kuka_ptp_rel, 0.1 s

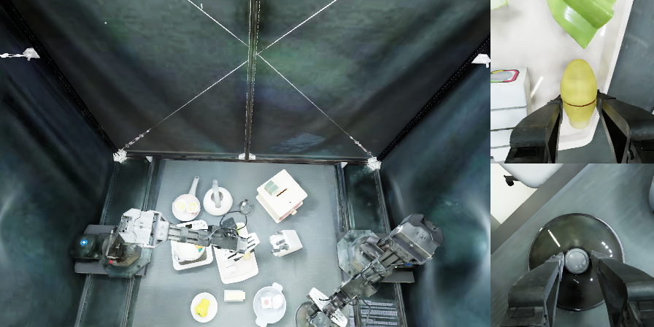R joints 46 -4 65 4 -9 -4, -228 -252 28, -44 42 -79, 69 72 0, 26. L joints -1 26 8 7 47 -123, 7 3 25, 8 -15 -98, 46 -87 17, 30. Camera -196 14 1241, 44 0 -90, 2 -100 2

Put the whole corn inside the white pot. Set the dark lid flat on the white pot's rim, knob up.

R: PTP_REL {A1 0.01, A2 -0.06, A3 -0.01, A4 0.08, A5 -0.17, A6 0.26}
R: GRIP(20.8)
L: GRIP(24.3)
